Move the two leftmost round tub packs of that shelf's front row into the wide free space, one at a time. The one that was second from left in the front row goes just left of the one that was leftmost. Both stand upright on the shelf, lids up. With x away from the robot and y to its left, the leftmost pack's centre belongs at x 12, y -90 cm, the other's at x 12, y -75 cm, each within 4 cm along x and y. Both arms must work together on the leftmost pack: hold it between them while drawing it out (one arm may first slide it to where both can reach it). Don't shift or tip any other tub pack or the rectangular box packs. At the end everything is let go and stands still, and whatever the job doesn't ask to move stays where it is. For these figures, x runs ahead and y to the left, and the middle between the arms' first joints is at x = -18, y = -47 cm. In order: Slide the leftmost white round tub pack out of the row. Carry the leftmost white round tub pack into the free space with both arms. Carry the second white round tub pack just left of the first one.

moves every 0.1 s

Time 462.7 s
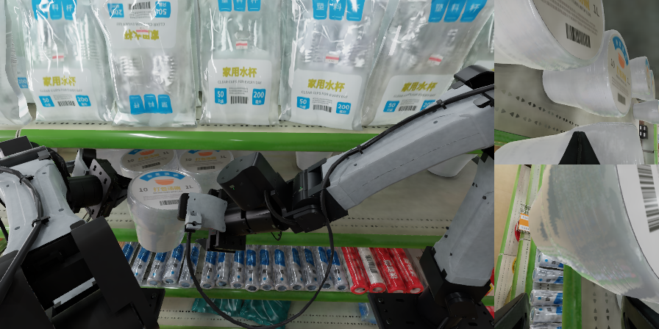C534 R476601345427557539503446584062 L442591367552545573550415516000

R501475490502500508500 L529502496495507489500
R502476491502500507500 L530502495495508489500
R502476492502500507500 L531501495496508489500
R502476493502501507500 L531499495496508489500
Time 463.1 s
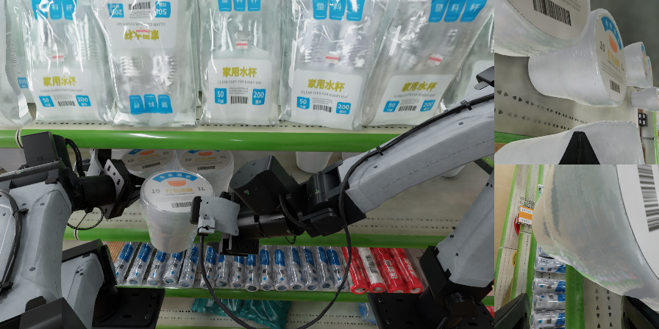C534 R482602343430558541504445584062 L449591367557543570552415510000

R503477494502501506500 L531499495496508489500
R503478495502502506500 L531499495495508489500
R503479496502502506500 L531499494496508489500
R504479498502502506500 L531499494495508490500
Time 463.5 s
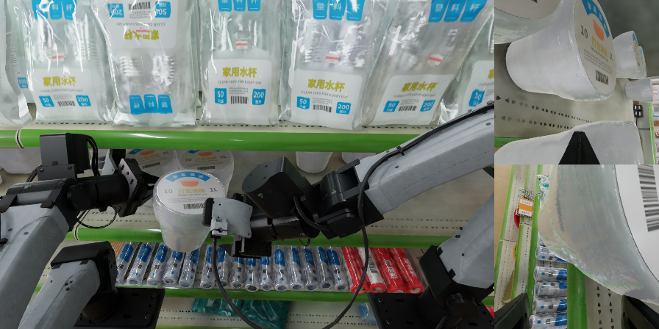C534 R488602342432560542504445584062 L456591367562540568551414504000

R504480499502501506500 L531499494495508490500
R505480500502501506500 L531500495495508491500
R505481501502501506500 L531502495494508491500
R506481502502501505500 L531501495495508492500
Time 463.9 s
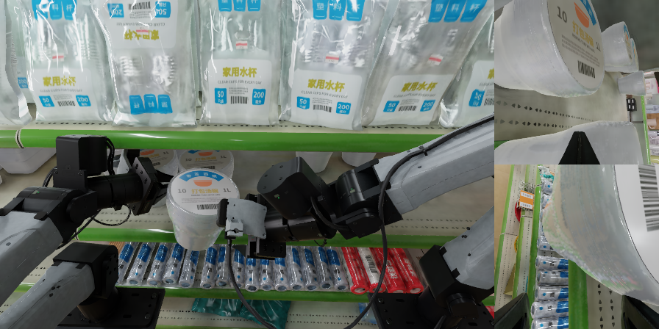C534 R495601342434561543504446584062 L464590368566537566548412500000

R507482502503501505500 L532501496495507493500
R509482503503501505500 L533501497495507494500
R510483504503501505500 L533502497495506494500
R511482506503501505500 L533502497495505494500
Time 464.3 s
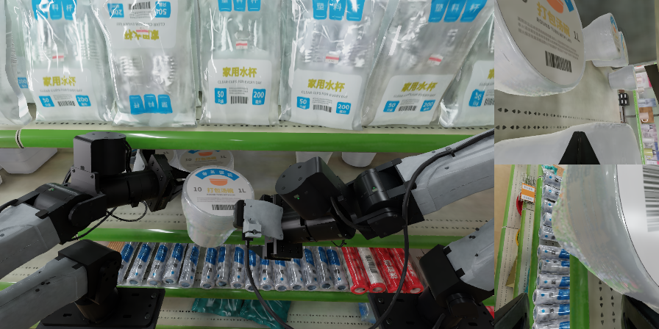C534 R502601341435563543504446584062 L472588369569532564545411496000

R510482507502500505500 L532502497495504495500
R506483506503500505500 L527503496495504496500
R502483505503499505500 L523503496495504497500
R500484505503499504500 L521503495496504497500
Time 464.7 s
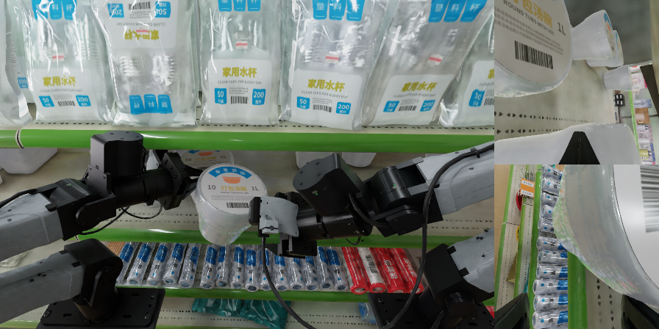C534 R508601342436563543504447585062 L478588370570531565544410496000

R499484505503498504500 L521502495497504497500
R498484505504498504500 L519501495497504497500
R496485503504498504500 L518502494497505497500
R496485503503498504500 L518502493497506497500
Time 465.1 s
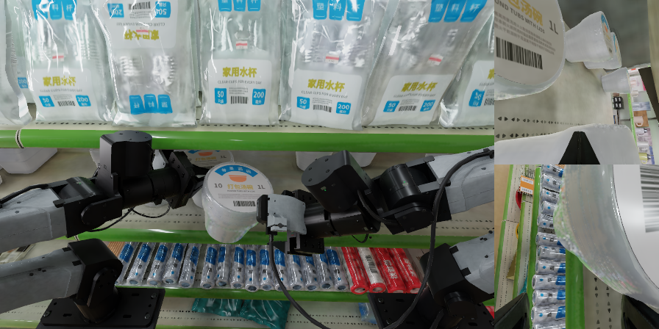C534 R511601342436563543504447584062 L481587371569530566543410496000

R497486503503498504500 L519501493497506497500
R497486503503498504500 L519501493497506497500
R494487503503498504500 L516502493497506498500
R491486503503498504500 L514501492497506498500
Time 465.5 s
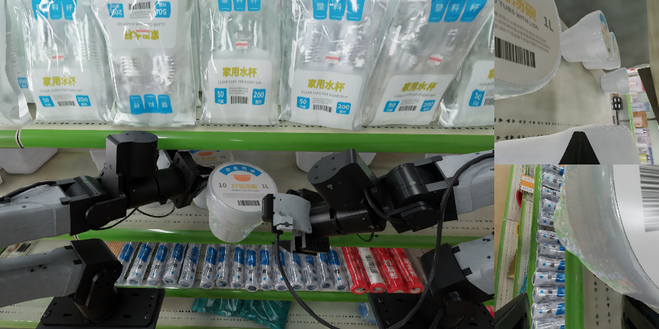C534 R513600343436564543504447585062 L483587371569529566543410496000

R490486502504498504500 L512500492497506498500
R490486502504499504500 L513500492497506497500
R490486502504499504500 L513500492497506497500
R490486502504499504500 L513500492497506497500
